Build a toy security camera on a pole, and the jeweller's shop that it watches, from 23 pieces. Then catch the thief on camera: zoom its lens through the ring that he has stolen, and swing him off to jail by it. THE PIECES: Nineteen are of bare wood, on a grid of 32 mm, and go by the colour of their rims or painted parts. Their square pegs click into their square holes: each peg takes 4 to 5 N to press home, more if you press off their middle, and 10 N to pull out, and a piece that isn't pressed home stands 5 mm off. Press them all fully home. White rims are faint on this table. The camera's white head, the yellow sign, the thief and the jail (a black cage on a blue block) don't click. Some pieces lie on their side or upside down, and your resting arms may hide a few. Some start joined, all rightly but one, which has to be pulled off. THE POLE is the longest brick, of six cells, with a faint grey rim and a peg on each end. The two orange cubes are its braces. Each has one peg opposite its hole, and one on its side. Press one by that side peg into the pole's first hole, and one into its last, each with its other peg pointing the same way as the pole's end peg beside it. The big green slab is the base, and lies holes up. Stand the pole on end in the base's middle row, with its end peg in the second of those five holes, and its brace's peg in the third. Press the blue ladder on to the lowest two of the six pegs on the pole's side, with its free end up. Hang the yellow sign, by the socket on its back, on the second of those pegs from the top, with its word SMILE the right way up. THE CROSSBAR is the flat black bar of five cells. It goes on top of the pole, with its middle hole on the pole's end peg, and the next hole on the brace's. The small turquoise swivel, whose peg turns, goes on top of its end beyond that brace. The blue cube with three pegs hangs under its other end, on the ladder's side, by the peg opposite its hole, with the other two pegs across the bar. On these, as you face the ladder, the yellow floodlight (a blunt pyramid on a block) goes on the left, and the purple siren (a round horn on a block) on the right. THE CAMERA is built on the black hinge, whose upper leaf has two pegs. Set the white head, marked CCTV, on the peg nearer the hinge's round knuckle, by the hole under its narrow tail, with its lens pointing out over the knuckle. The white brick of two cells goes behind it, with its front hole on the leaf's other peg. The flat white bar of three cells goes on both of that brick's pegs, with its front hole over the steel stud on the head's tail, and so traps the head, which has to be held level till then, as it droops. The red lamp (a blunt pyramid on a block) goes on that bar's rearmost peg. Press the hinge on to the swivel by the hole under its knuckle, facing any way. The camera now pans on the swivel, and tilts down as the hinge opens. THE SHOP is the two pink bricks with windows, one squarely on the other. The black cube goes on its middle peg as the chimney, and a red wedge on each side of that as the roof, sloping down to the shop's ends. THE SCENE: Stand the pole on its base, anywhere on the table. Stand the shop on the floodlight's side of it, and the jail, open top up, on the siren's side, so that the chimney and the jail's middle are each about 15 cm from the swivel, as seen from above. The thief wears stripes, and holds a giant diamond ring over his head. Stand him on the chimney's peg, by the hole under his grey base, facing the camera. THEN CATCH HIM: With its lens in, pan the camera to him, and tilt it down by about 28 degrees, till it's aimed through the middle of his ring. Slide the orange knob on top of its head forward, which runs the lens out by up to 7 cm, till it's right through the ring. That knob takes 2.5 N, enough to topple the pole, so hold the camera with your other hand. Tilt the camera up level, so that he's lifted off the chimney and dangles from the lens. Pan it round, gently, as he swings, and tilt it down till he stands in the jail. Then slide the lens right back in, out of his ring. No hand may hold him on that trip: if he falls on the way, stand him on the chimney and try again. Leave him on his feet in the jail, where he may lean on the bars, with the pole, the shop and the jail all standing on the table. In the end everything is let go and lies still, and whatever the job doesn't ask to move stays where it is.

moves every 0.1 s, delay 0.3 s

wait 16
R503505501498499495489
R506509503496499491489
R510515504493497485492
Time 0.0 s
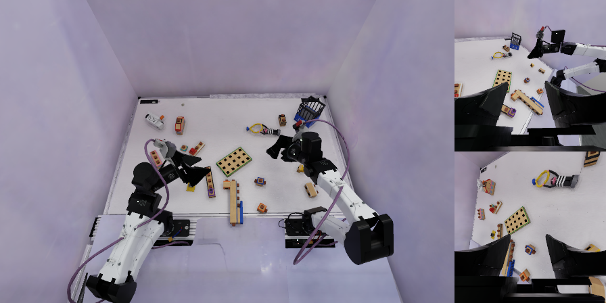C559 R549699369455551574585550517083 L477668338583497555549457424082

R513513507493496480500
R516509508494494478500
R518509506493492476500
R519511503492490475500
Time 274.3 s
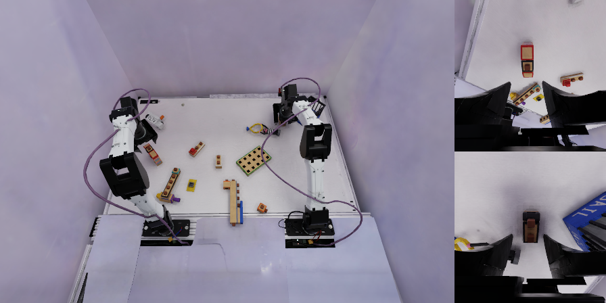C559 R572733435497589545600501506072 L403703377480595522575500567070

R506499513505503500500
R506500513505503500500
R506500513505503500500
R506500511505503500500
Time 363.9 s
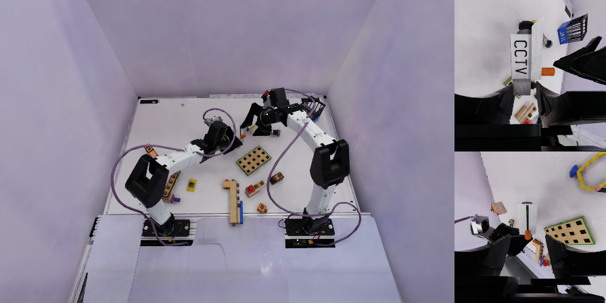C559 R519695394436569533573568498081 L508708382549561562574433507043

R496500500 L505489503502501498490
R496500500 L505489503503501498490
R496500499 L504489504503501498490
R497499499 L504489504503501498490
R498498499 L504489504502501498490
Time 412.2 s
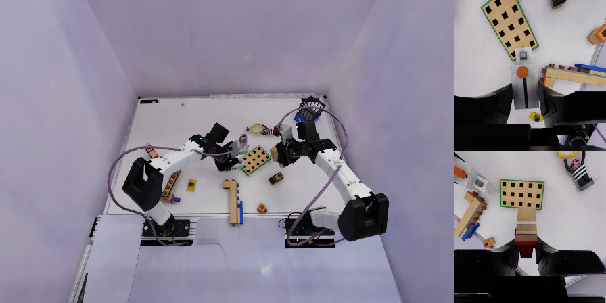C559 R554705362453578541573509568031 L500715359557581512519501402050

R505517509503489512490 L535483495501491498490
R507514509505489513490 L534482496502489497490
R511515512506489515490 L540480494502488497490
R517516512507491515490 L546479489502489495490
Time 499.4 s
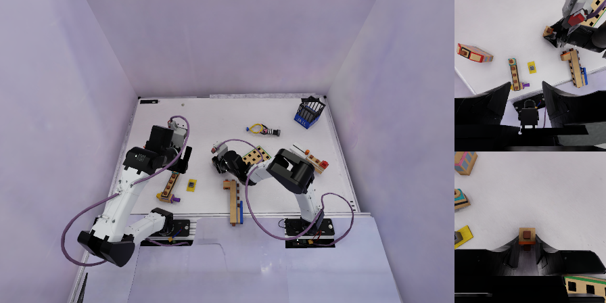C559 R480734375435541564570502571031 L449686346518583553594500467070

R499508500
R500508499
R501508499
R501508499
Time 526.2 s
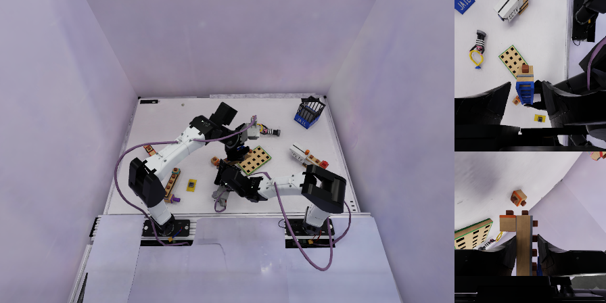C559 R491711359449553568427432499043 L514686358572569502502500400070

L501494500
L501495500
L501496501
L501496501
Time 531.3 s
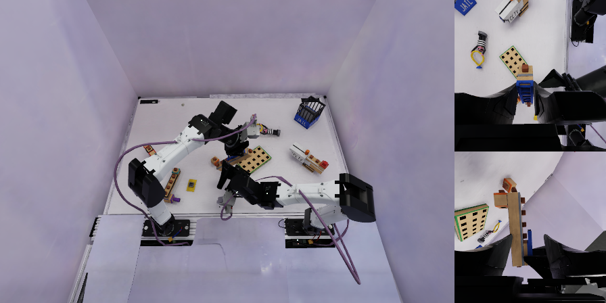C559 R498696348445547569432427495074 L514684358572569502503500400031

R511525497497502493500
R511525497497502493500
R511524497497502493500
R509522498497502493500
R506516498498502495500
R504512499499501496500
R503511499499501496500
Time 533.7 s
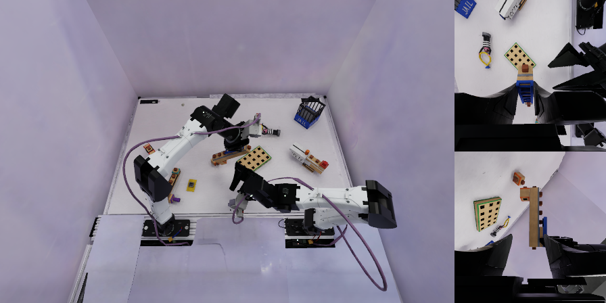C559 R511692343446551567435424506074 L512680361565576501493508401031

R542519477484501500500 L469512517510509518490
R541521478484501499500 L470511516509509517490
R538530483480503498500 L467512516509512519490
R534536487476504497500 L464513517509514521490
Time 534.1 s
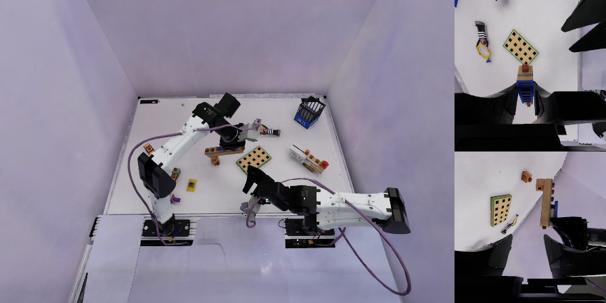C559 R523691337445555563439422514074 L506684364554584501482513402031

R524542494472505496500 L461512517509516522490
R517543498470506497500 L459512516508518524490
R508540498469504500500 L459512514506519524490
R501535497469503504500 L459513514505519524490
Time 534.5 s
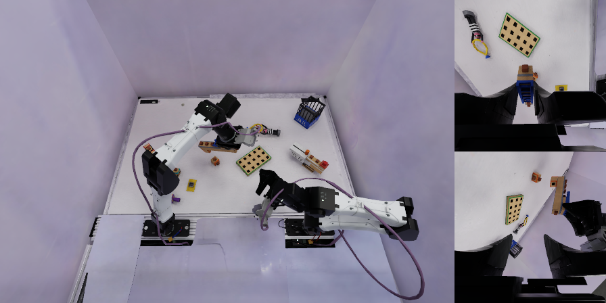C559 R534695334445561557443423529074 L500688367542591501468516407031

R498529496469502507500 L460518512504519523490
R496523495470502511500 L461523510503518522490
R494516495472502514500 L463527508501517520490
R492509495473503517500 L464534506499516520490
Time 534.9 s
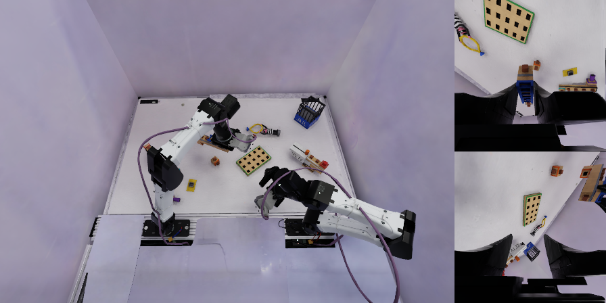C559 R540705337451574546448433554074 L493692371525597499449513415031

R491505496474503519500 L469536506499513517490
R490500498475503520500 L474537507500510514490
R490494500477504522500 L479535506501507511490
R489489501479504524500 L482531506502504509490
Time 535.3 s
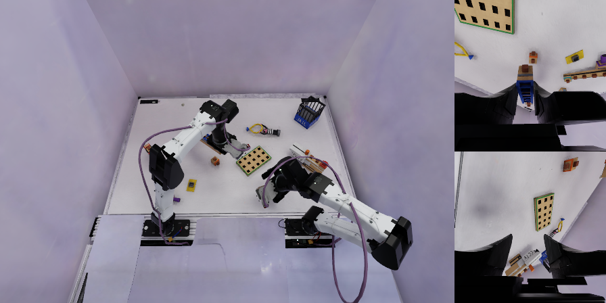C559 R543712339448580532460445574074 L486700372511599497434505425031

R491486502481504526500 L484524506503502507490
R491484503482504527500 L486518506503500506490
R491480507483504528500 L486511505502500505490
R490477511485504529500 L486505504502499505490
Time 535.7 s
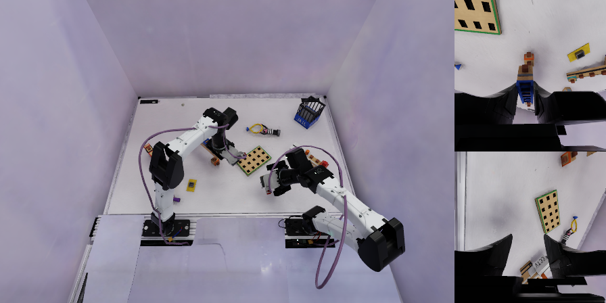C559 R545713342439576523478456587074 L484710373505600495428500430031

R485475521486503528500 L485503502501499506490
R480475530488502526500 L483503500501499507490
R477475533491501523500 L482503499500499507490
R476478538493501520500 L482503499500499507490
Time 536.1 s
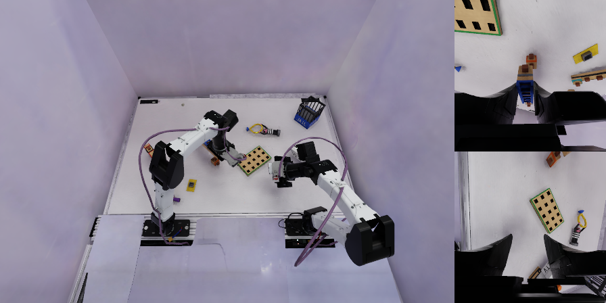C559 R547712346428566520496467594074 L485713374506600497427502431031

R476481541494501519500 L483502499500499507490
R477483541494500517500 L483502499500499507490
R478488543494500516500 L483502499500499507490
R478490543494500516500 L483502499500499507490
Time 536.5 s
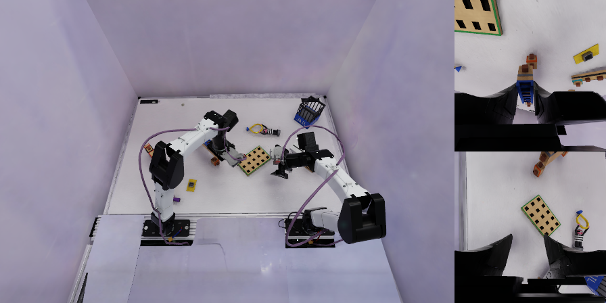C559 R543709356420557518506478597074 L485713374506600497427502431031

R481489535495500515500 L483502499500499507490
R481493534495499514500 L484501499500499506490
R482494532495499514500 L487500499500499504490
R484492527496498513500 L492499498
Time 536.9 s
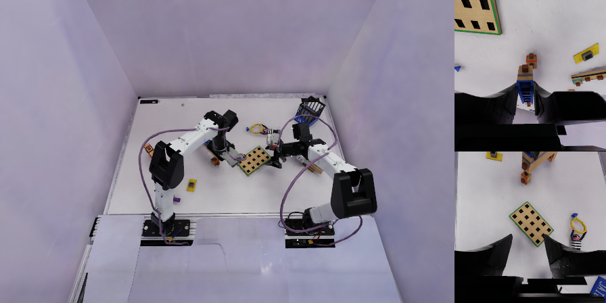C559 R538710369416551517511486598074 L484713374505600497427502431031

R485495523496498512500 L495498497
R486495519497497512500 L497497497
R487494519497497511500 L498497498
R488496518497497510500 L498496498
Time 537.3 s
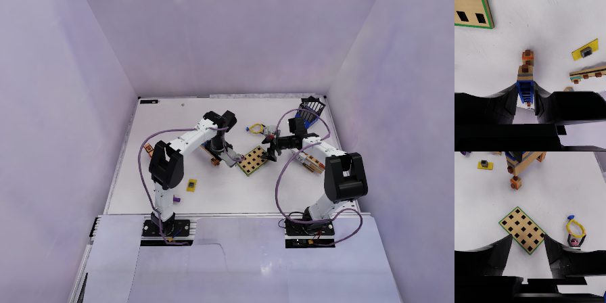C559 R535713378413546517515493599074 L481714374502600497428499430031

R489495514498497510500 L498496498
R490494511499496509500 L498496498
R491494510499496509500 L498496498
R491492507499496508500 L498496498
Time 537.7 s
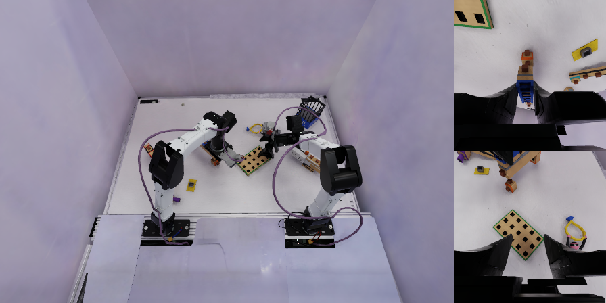C559 R533715383411543516517497599074 L481715374501600497428499430031

R492493507499496508500 L498496498
R492494506499496508500 L498496498
R492495508499496508500 L499497498
R492495506499496507500 L499497499
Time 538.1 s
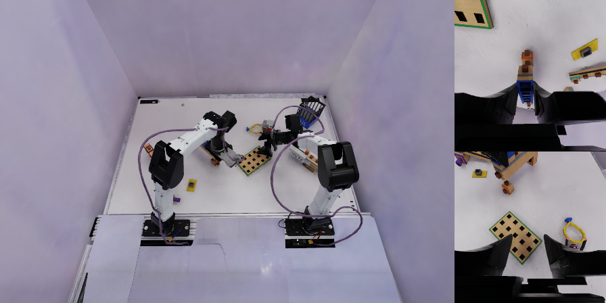C559 R532716386411542516518499598074 L481715374501600497428499430031

R493493504499496507500 L499497499
R494491502500496507500 L500497499
R495490501500496507500 L500497499
R495491501500495506500 L500496500
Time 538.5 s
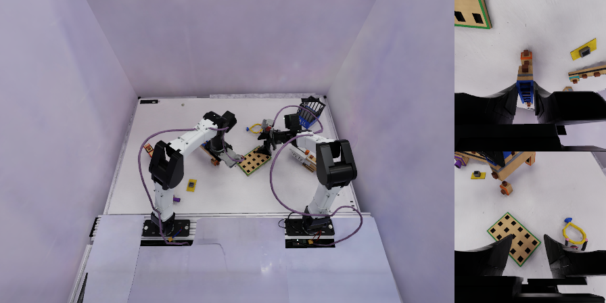C559 R531717387410541516518501598074 L481715374501600496428498431031

R495492500500495506500 L500496500
R494492500500495506500 L500496500
R495493498500495506500 L500496500
R495494498499495506500 L500496500
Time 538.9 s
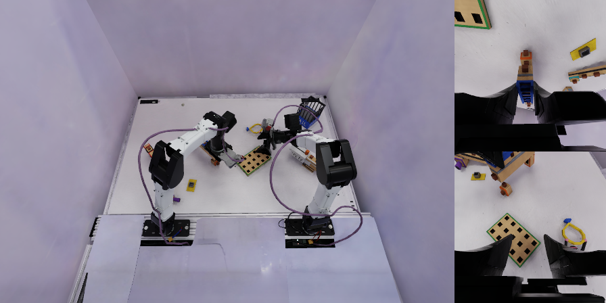C559 R531717388410540516518501598074 L481715374500600496428498431031

R495494498499496506500 L500496500
R495494498499495505500 L500497500
R495494498499496505500 L500498500
R496494498500496505500
R496495498499496505500
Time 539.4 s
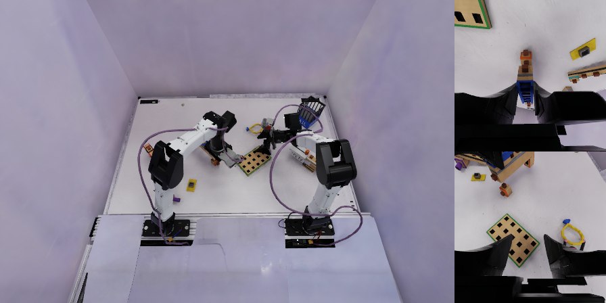C559 R531716388410540516518500598074 L481714374501600497428498431031

R496495498499496505500
R496495498499496505500
R496494498499496505500
R496495498499496505500
R496495499500496505500
R496495499500496505500
R496495499500496505500
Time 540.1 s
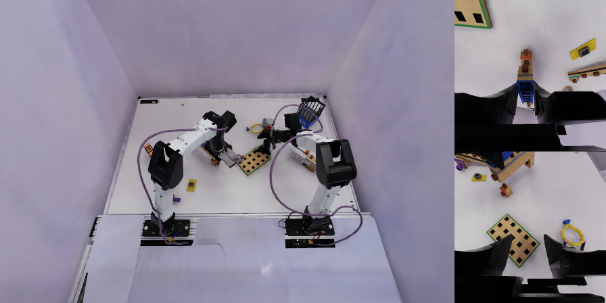C559 R531716388410539516518500598074 L481714374501600497428498431031

R496495499500496504500
R497495499500497504500
R497495500500497504500
R497495500500497504500
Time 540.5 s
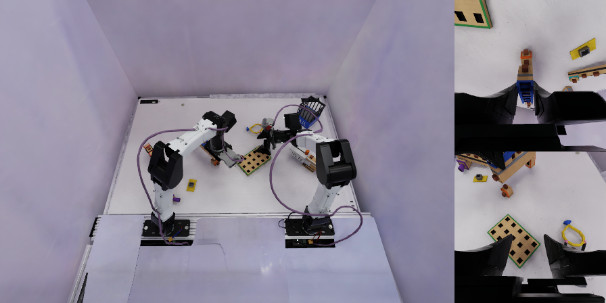C559 R531716388409539515517501599074 L481714374501600497428499431031

R497495499500497504500 L500505501
R497495500500497504500 L500514501
R497495500500497504500 L501518502
R497495500500497504500 L502514504
R497495499500497504500 L504507506
R497496499500497504500 L504503507
R497496500500497503500 L503503505
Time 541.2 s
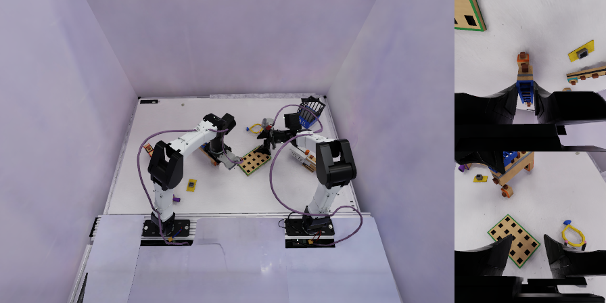C559 R531716388409539515517501599074 L480717372500600495428496431031

R498496500500497503500 L502502504
R498496501500498503500 L502502504
R498497500500498503500 L502502503
R499498499500498503500 L502502503
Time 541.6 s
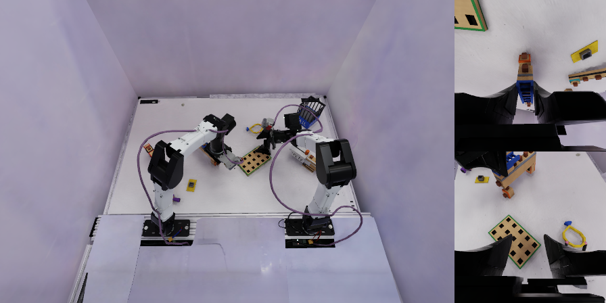C559 R530716388408538515516501599074 L480718373501600496428498431031

R499498499500498502500 L502502503
R499498499500498502500 L502502503
R499498499500498502500 L502502503
R499498499500498502500 L502502503
R499498499500498502500 L501502502
R499498499 L501502502
L500502501
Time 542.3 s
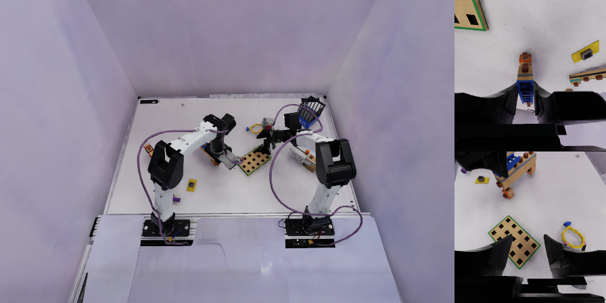C559 R530716388408537514516501599074 L480718374501600497428498431031

L500502501
L500502501
L500502501
L500502501
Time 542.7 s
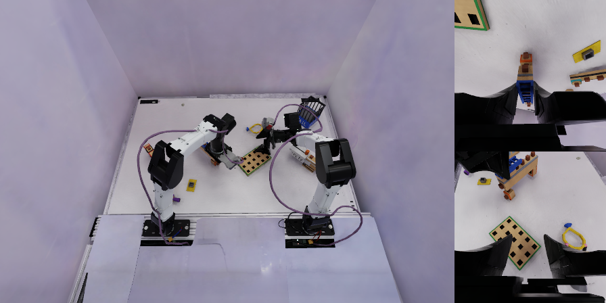C559 R530715388408536513515502599074 L480718374501600497428499431031

L500502501
L500502501
L501502500
L501502500
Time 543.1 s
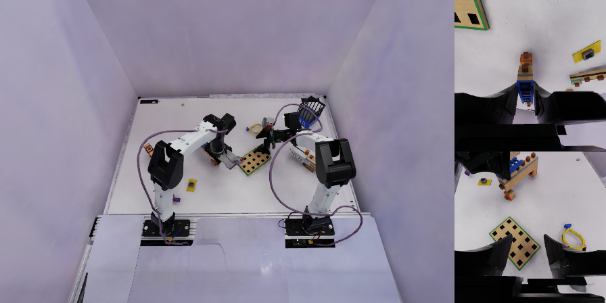C559 R530715388407535513514501599074 L480718374501600497428499431031

hold
L501502500
hold
L501505499499500501490
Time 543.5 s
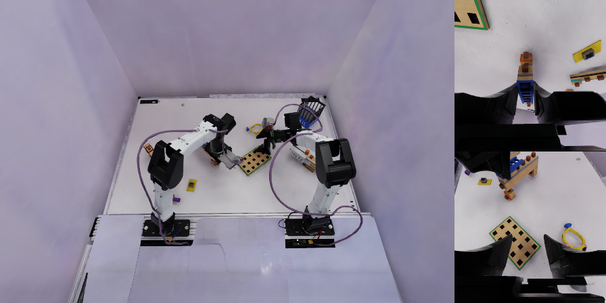C559 R530715388407536513514502599074 L480718374501600497428499430031

L501508499498500502490
L501511499497500502490
L500514498496500503490
L500514498496500503490
L500515498496500503490
L500514498496500503490
L500513498497500503490
L500511498497500502490
L501509499
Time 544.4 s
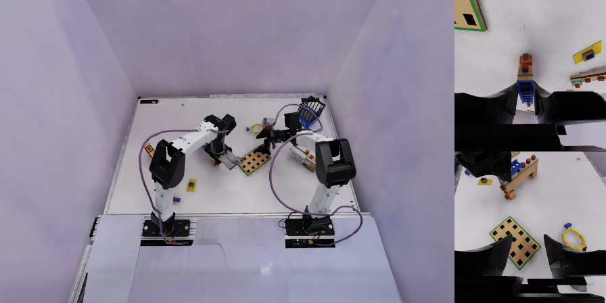C559 R530715388407536513514502599074 L480720374500600495428497431031

L501509499498500502490
L501509499
L501509499
L501509499
L501509499498500502490
L501508499
L501508499
L501507498
L500506498
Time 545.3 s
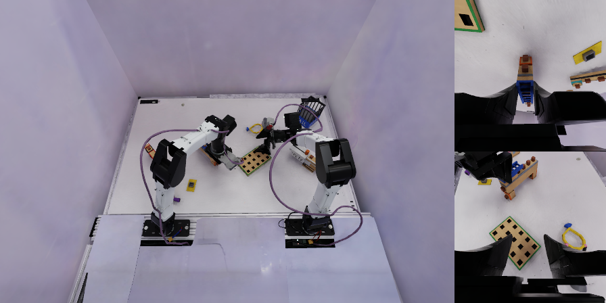C559 R530715388407536513514502599074 L480721374499600495428496431031

L501506498
L500507497499499499490
L499507496501499498490
L499512493499499499490
L498517490497499500490
L498515492496499500490
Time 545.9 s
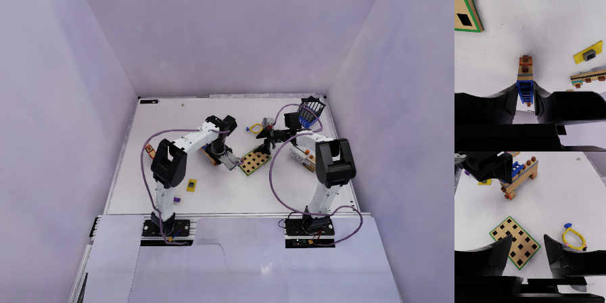C559 R530715388407536513514502599074 L480721374498600495428495431031

L498518489494499501490
L498521487493499501490
L497523486492499501490
L497526484491499501490
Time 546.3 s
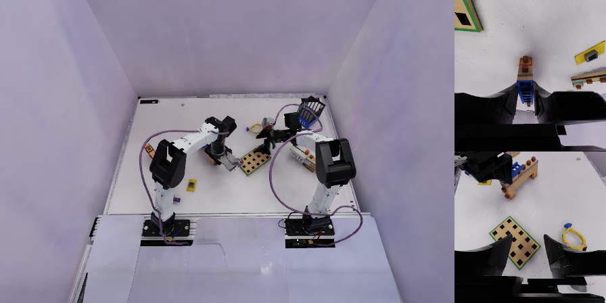C559 R530715388407536513514502599074 L480722374499600497428497431031

L497528483490499502490
L497531482489499502490
L497532481488499502490
L497532481488499502490
L497532481488499502490
L497532481488499502490
L497532481488499502490
L497532481488499502490
L497532481488499502490
L497532481488499502490
L497532481488499502490
L497532481488499502490
L497532481488499502490
L498523486491499501490
L498515491494500501490
L499508496497500501490
L500501500500500500490
L501488501
L502476502
L503462503500498498490
L503449503501497497490
L501446500502496497490
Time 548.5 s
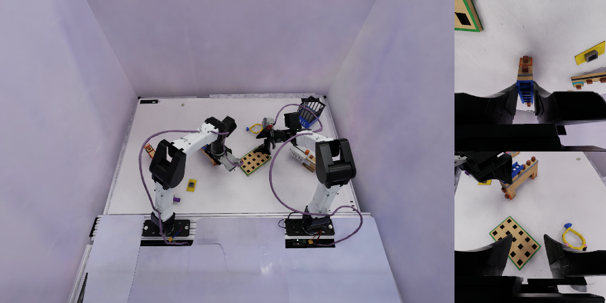C559 R530715388407536513514502599074 L480722374499600497428497431031

L501454501503490494490
L501462502504484491490
L504466507505479487490
L508465511507476483490
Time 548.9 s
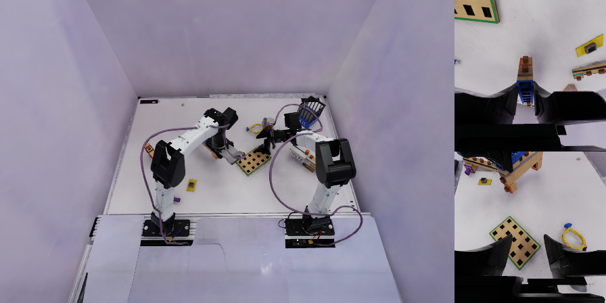C559 R530715388407536513514502599074 L482710377501600500428501430031

L513460515509475480490
L515458516511475478490
L518453517512476476490
L519449518513476475490
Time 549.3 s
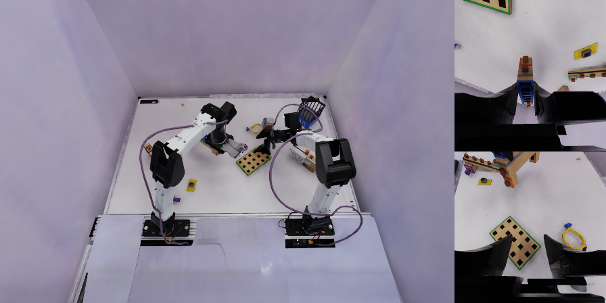C559 R530715388407536513514502599074 L482706379506600503441506419031

L519443519513477473490
L520439520514477472490
L520439520513477471490
L520439519512478470490
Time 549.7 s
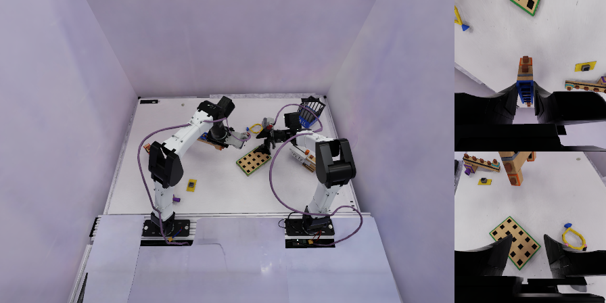C559 R530715388407536513514502599074 L485702383517598511462517409031

L521446520510478470490
L521452520508478470490
L522457521506478469490
L523460521505478469490
